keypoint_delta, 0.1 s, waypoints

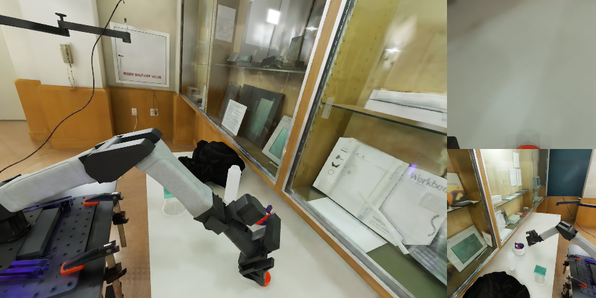R 172 511 310, 75 61 -25, -32 1 -95, 39. Camera 527, 5 41 91, 99 -13 0

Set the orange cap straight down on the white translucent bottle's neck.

R491469511497502493499502503
